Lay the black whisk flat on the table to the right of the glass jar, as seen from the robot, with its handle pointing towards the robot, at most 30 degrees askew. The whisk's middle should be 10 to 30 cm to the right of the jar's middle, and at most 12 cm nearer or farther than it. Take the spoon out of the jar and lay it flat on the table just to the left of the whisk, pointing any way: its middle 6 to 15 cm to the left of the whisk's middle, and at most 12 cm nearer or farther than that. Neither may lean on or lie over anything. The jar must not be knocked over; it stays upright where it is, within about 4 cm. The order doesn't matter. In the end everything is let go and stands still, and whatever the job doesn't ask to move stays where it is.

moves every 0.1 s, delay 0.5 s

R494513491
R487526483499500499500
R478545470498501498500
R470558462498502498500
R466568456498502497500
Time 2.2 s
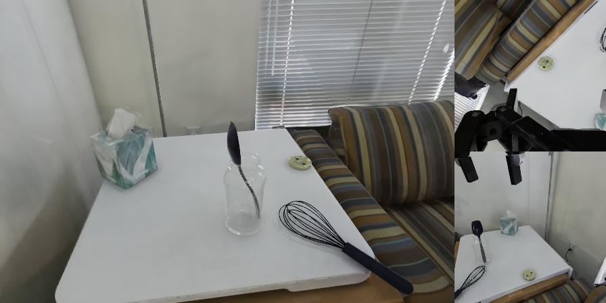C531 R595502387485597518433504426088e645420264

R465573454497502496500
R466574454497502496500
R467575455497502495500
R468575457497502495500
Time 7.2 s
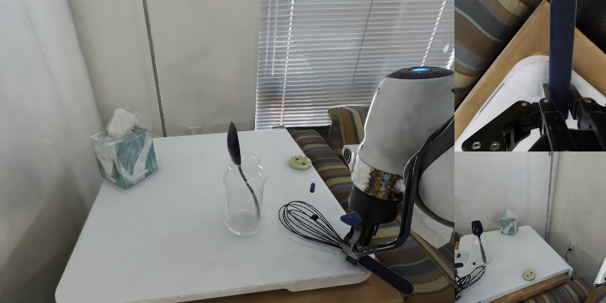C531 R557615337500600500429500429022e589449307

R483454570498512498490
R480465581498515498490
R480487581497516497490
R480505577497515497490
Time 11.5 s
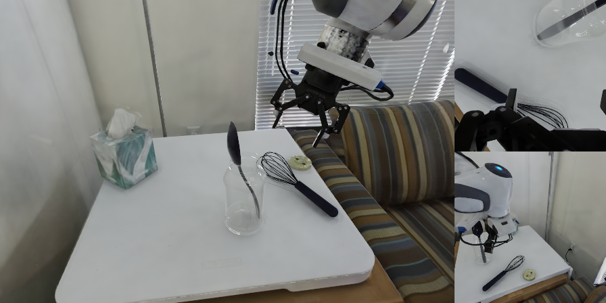C531 R529572379456589485419469550089e604441309

R473483471475529507500
R477496476483521505500
R481506481489514503500
R490508489495509501500
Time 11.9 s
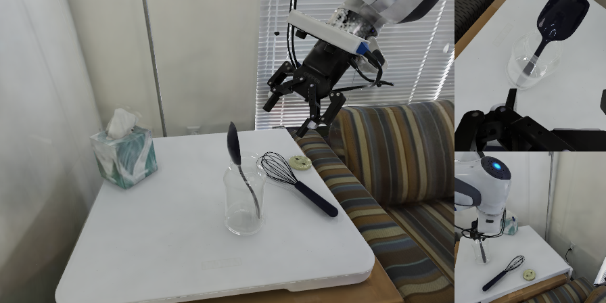C531 R518561372438576481450481585089e607437307

R497508495498506500500
R501505499499505500500
R502502502500505500500
R502501502500505500500
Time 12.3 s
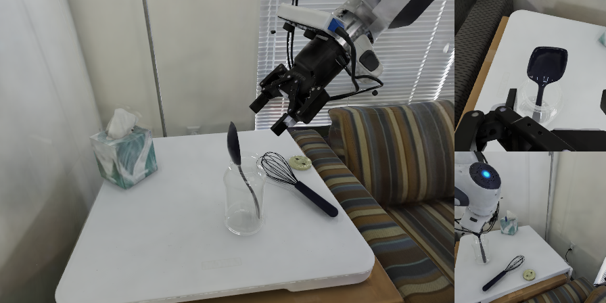C531 R510558366429568480470496595089e607437306

R502500502501504500500
R502501501501503500500
R503500499
R503500498
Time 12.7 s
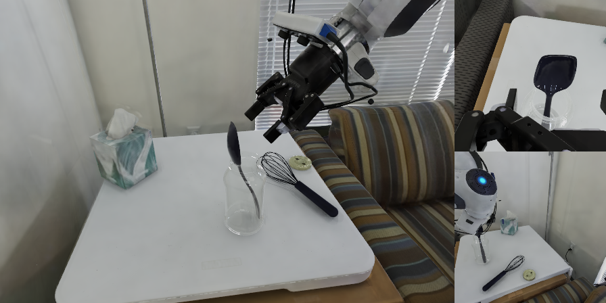C531 R507560363428566480472500596089e605438306

R503499499
R503498500
R502497500
R502497500
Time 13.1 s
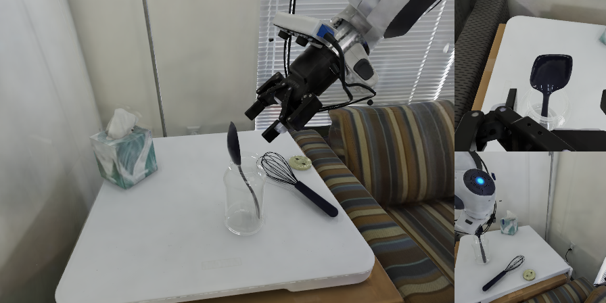C531 R507560364428567482476500597089e605438306

R501497499
R500497498
R500498498
R500499498
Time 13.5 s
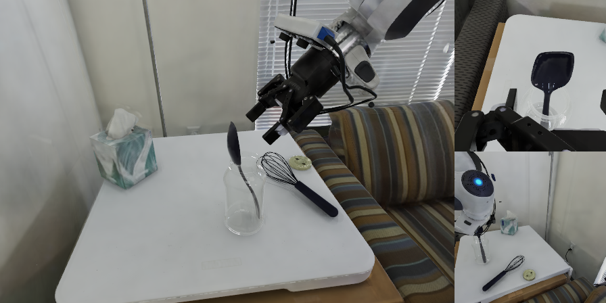C531 R508561364428567483477500597089e606437306

hold
hold
hold
hold
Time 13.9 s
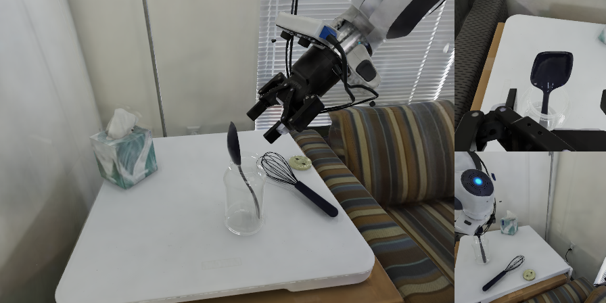C531 R508560364427567483476499597089e606437306

R490507498
R481514495499499501500
R475520493
R471526495
R472526500
R473525503
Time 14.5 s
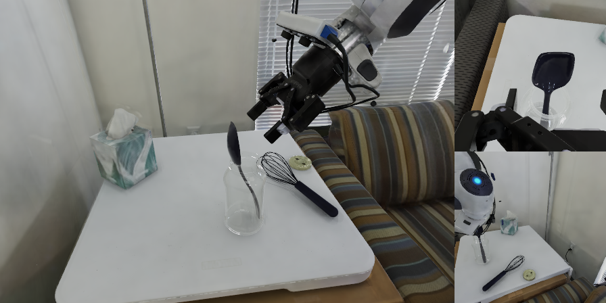C531 R508560363427567483476499597089e606437306

R479519507
R484514509
R488510510
R490508510
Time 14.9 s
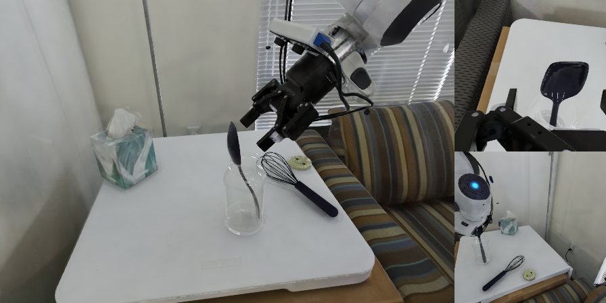C531 R504562359427566481475500597089e604438306

R491508509501501500460
R492508507501501500460
R494507504500500500460
R497504502500500500460
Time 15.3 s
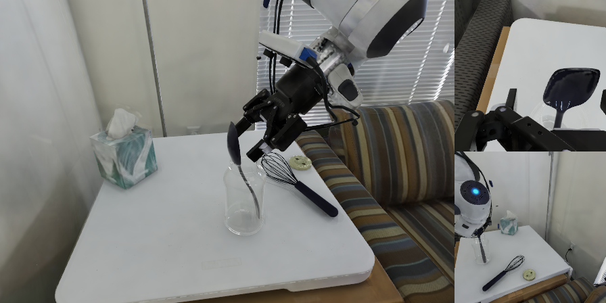C531 R500566359427566481475500597089e601442309

R499501501500500500460
R501499501500500500460
R502498500500500500460
R502498500500500500460
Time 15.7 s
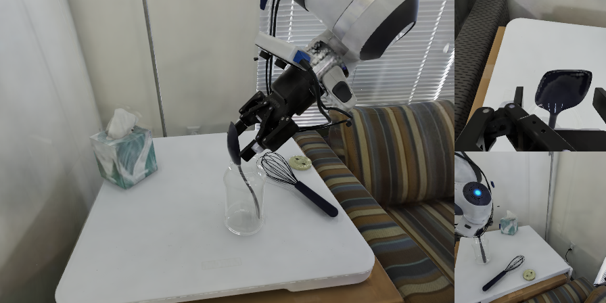C531 R498568361427566482475499597067e600443310

R502498500500500500460
R502498500
R502498500
R502498499
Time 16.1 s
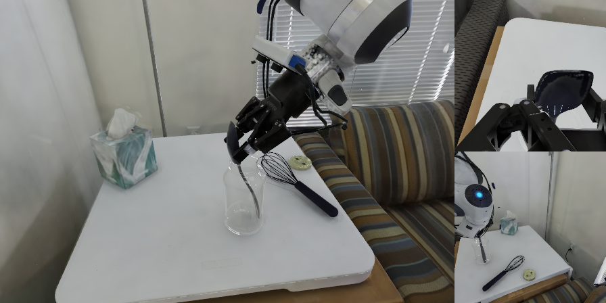C531 R497568361427565482475500597054e599444311

R501498499
R501498498
R501498498
R501498498
R501498498
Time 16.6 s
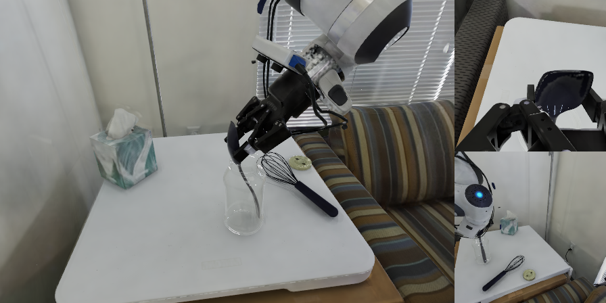C531 R498568361427566482476499597054e599444310

R498483497
R495469496
R492453495
R492444493
R493439491
R495439489498499497490
R497439488498499497490
R498440488498499497490
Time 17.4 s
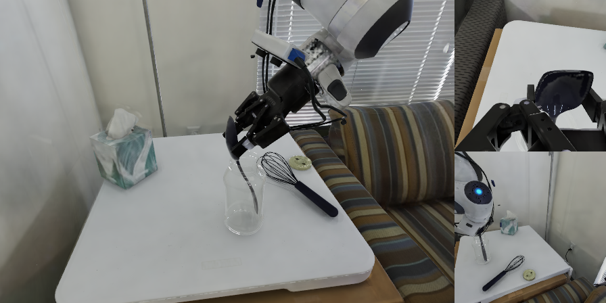C531 R496564362426565483476498597054e600442309

R498440489498499497490
R498439490498499496490
R501435491498499496490
R503430492498500497490
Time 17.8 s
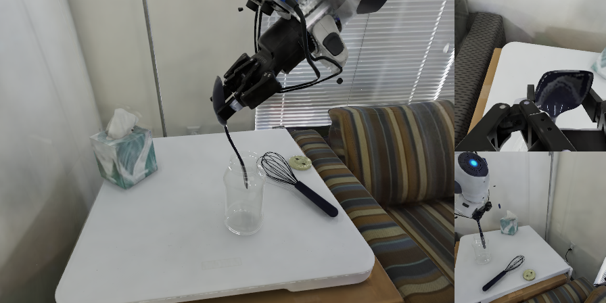C531 R491543362425564484476497597054e604435301

R527455496507493496490
R551483499516486495490
R562518501524479492490
R565541500530474490490
